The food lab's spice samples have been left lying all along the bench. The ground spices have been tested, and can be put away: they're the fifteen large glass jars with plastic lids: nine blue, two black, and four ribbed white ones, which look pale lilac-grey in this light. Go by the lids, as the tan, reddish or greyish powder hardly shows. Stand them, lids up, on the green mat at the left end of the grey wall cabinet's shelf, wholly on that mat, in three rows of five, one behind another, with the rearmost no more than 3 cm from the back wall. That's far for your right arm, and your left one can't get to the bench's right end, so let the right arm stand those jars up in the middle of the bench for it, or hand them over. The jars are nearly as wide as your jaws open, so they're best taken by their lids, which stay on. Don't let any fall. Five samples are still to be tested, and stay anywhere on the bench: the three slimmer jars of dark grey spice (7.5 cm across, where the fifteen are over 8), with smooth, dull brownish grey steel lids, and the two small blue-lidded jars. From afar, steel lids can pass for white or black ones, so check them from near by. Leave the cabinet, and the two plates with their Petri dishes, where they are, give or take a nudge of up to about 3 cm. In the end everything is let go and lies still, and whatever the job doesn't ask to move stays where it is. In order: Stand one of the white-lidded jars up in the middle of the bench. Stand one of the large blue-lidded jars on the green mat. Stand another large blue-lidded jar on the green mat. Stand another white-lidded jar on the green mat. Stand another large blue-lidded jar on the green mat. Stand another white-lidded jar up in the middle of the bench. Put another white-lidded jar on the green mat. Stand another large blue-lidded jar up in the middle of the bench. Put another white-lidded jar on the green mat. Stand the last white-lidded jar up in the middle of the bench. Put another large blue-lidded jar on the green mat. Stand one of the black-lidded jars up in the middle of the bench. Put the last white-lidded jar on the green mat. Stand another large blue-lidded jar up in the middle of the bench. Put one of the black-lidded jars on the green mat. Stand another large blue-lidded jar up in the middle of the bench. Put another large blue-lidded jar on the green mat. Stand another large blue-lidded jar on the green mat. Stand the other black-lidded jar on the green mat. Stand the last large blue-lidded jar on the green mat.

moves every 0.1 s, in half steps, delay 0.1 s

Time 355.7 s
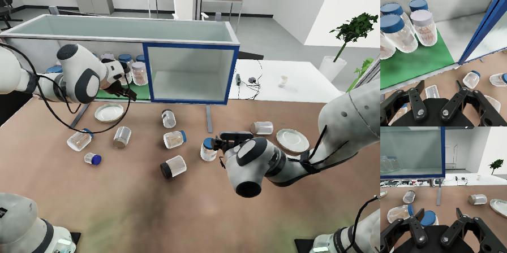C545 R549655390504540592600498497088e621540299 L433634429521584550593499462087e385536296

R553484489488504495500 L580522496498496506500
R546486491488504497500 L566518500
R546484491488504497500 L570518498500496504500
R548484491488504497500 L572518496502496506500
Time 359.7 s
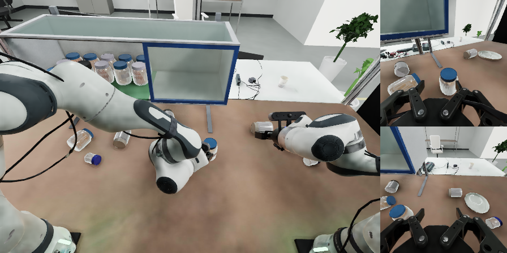C545 R593644387503566575600495501088e646538263 L521671387537544582590504457087e416556326

R512486499 L541506490509504485500
R510486499 L541506490509504487500
R510484499 L539506490507504488500
R508484500 L536504492505506490500
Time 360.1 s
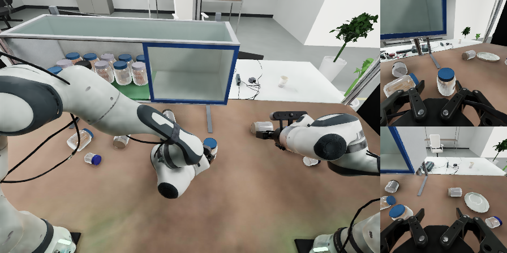C545 R593644387503566575600495501088e646538262 L523672386538542583590503457087e418557327

R506484500 L530502496503506490500
R506486500 L528498500503504490500
R506486500 L526498501503504490500
R506488500 L526498501503504490500
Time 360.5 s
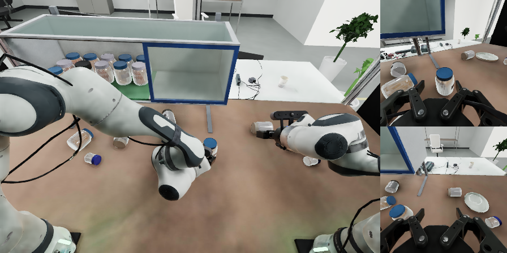C545 R594644387502566575600496501088e647538261 L524672386539541582590502456087e419558327

R504490500 L520502499504504492500
R502496498 L514504499
L506504500
hold
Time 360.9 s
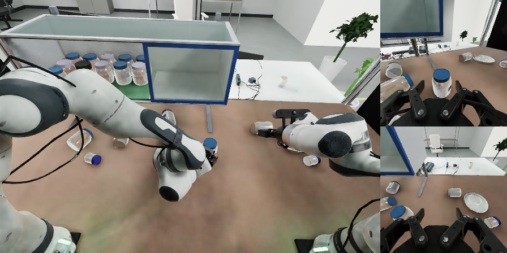C545 R594642387502566575600496500088e647539260 L527673385542538582589500455087e420559327

hold
L498494502
L498496500
L498496500
L498496500
L498496500
L498496500
L498496500
L498496500
L498496500
L498496500
L498496500
L498496500
L498498500
L498498498
hold
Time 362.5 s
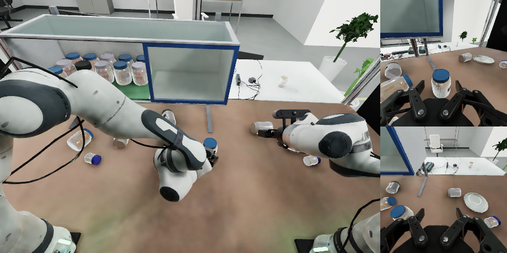C545 R594642387502566575600496500088e647539260 L527673386542538582589500455087e420559328

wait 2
L496502498
L507510520
L516520541
L527528559
L538538566
L541546560
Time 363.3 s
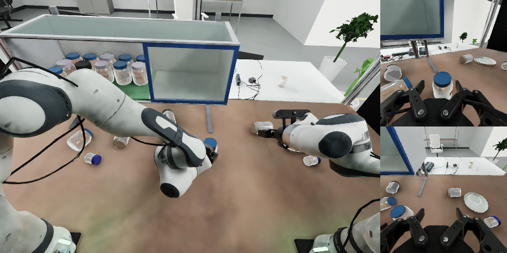C545 R594642387502566575600496500088e647539260 L528672392542536583589500455087e420561329

L541552552
L538550542
L534546536
L530540530
